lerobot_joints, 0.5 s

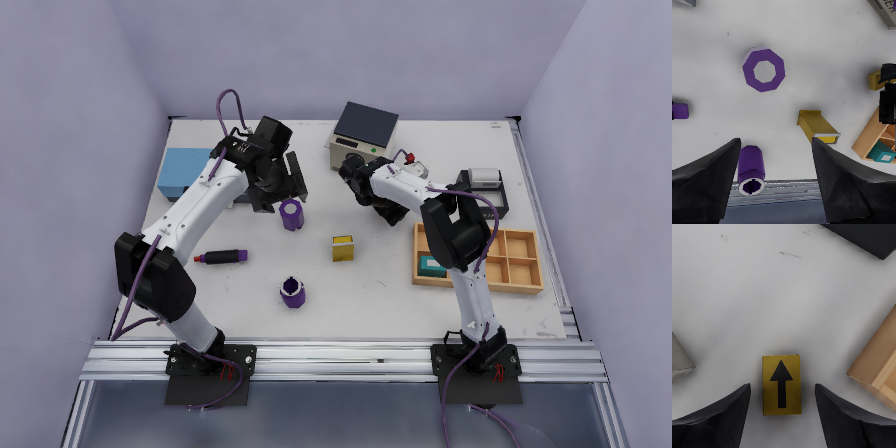R joints 35 127 96 -60 46 92, 394 -141 34, 39 -59 -71, -84 -55 0, 67. L joints -26 95 90 -62 -4 -42, 321 131 181, 37 -11 -92, 25 -95 21, 72. Camera -150 10 957, 47 1 -88, 0 -100 -1
{"right_j1.pos": 34.7, "right_j2.pos": 126.7, "right_j3.pos": 95.9, "right_j4.pos": -60.2, "right_j5.pos": 45.7, "right_j6.pos": 92.3, "right_grip.pos": 78, "left_j1.pos": -25.7, "left_j2.pos": 94.6, "left_j3.pos": 90.2, "left_j4.pos": -61.9, "left_j5.pos": -4.5, "left_j6.pos": -42.3, "left_grip.pos": 84}

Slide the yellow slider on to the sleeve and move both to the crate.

{"right_j1.pos": 33.5, "right_j2.pos": 127.7, "right_j3.pos": 95.0, "right_j4.pos": -57.8, "right_j5.pos": 45.4, "right_j6.pos": 90.7, "right_grip.pos": 77, "left_j1.pos": -25.7, "left_j2.pos": 94.6, "left_j3.pos": 90.3, "left_j4.pos": -61.9, "left_j5.pos": -4.5, "left_j6.pos": -42.3, "left_grip.pos": 85}
